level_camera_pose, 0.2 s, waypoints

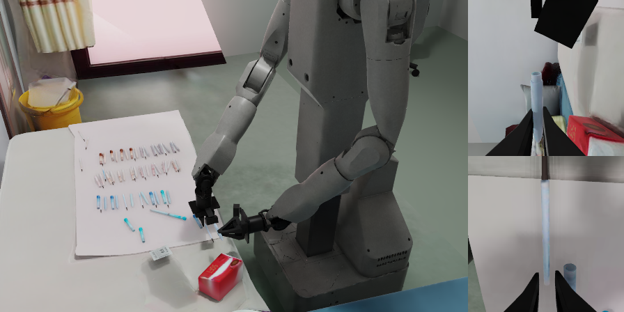R -109 1283 1432, 1 100 1, -94 1 -34, 15. L -43 1181 1270, -94 0 -34, 0 100 0, 10. Base. Camera 1298, 0 56 83, 100 0 0
R473821608501600501406501466015 L489795568406500466500600500010 B500500500

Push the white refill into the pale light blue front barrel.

R473821608500600500406500466010 L489795568406500467500600500005
